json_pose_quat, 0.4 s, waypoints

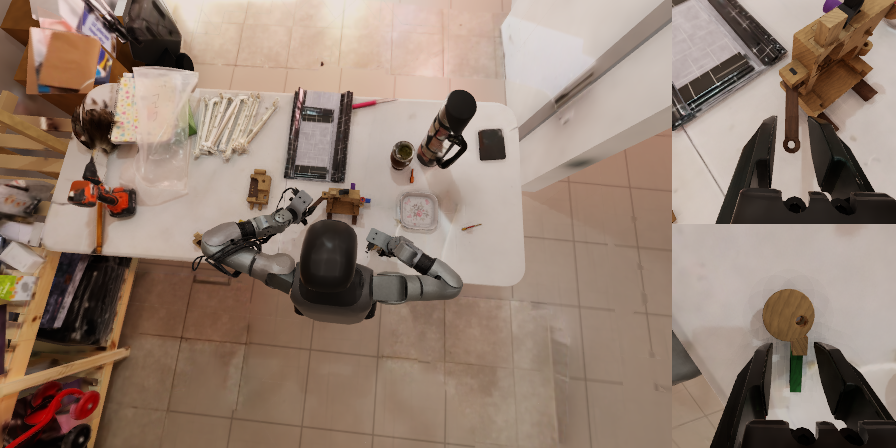R 147 -155 24, 10 24 -96, 92 -39 -1, 33. L 255 110 104, 58 -48 -66, -64 -77 0, 25. Camera -8 -13 1044, 21 3 -98, 12 -99 -1
{"right": {"position": [0.147, -0.155, 0.024], "rotation": [0.076, -0.828, -0.545, -0.109], "gripper": 0.033}, "left": {"position": [0.255, 0.110, 0.104], "rotation": [0.138, 0.857, -0.309, 0.389], "gripper": 0.025}}

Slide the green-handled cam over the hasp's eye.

{"right": {"position": [0.149, -0.154, 0.022], "rotation": [0.073, -0.826, -0.549, -0.111], "gripper": 0.000}, "left": {"position": [0.256, 0.110, 0.104], "gripper": 0.027}}
